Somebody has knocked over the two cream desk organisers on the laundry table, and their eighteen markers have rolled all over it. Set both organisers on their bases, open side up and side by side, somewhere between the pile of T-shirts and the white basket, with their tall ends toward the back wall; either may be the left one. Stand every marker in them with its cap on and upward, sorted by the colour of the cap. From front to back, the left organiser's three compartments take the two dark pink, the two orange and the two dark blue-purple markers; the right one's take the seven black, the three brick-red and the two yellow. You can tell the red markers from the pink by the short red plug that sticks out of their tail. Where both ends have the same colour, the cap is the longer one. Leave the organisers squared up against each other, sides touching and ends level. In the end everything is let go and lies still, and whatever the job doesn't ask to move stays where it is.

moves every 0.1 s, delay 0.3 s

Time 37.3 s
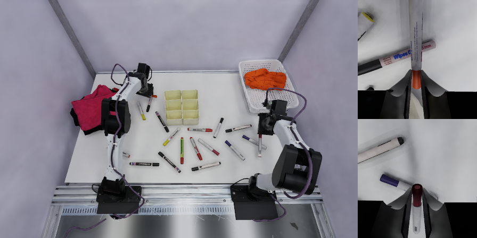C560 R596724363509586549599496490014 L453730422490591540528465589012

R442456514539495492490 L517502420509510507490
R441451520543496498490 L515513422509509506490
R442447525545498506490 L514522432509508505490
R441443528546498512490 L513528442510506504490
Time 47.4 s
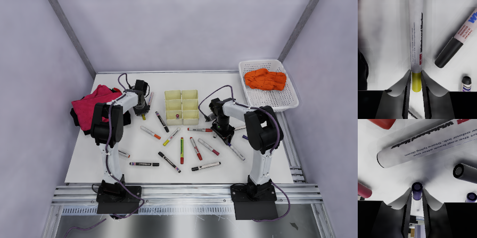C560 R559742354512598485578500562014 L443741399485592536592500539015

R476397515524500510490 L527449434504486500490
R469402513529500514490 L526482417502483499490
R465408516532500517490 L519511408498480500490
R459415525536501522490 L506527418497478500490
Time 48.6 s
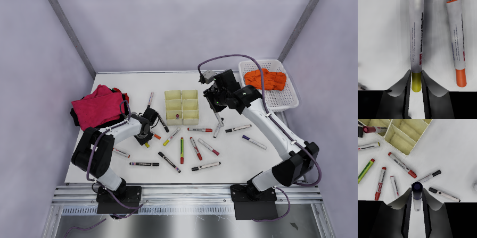C560 R531681375467573559579488560014 L450739355473592527574502567014

R410457570525498526490 L501500500
R419472563517499518490
R428475557515500515490
R449474543513502514490
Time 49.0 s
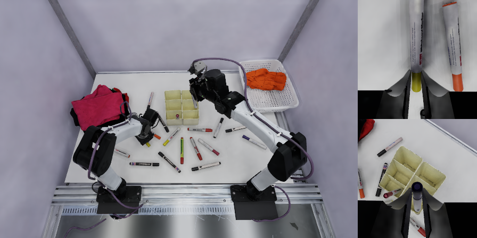C560 R507676393447542574579493561014 L450741357474592529574500568014

R464474533512504512490
R480470521511504511490
R488464514510504510490
R492461510510503510490
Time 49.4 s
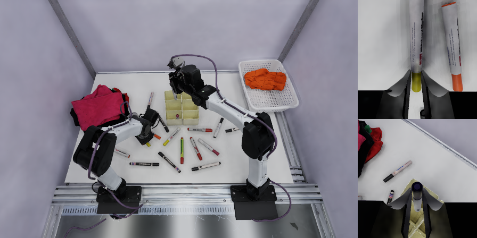C560 R487683408442535573577495563014 L450741357473592529574500567014

R493460509510503510490
R494463508509503510490
R494465508509503509490
R494468507508502508490
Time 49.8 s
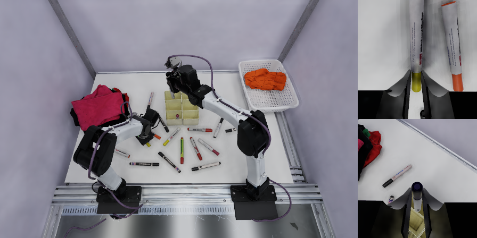C560 R484683411442534574578495563014 L451741357473592530574500567014

R495475505506501507490
R498485503504501504490
R500496501
hold
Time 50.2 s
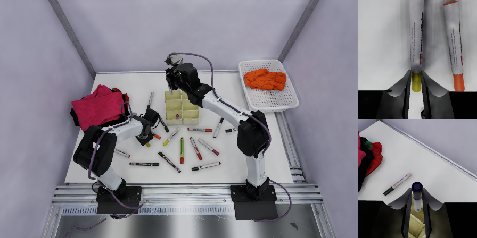C560 R483677412442526577579496561014 L450741356473592529574501567014

R500503499
R500504499
R500504498
R500503499
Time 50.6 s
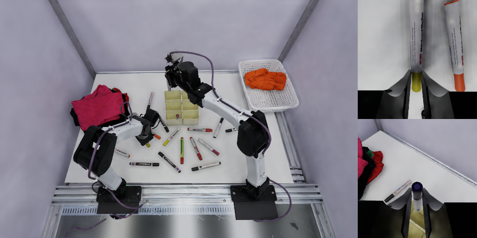C560 R483674413442522579580497560014 L450741356473592529574501567014

R501504499
R501503499
R501503499
R501503499
R501516499 L500499501501500500515
R501528499 L500499501501500500515
R501542499 L500499501501500500514
R500545500
R499542502 L500488501
R497542504503499502490 L500477501
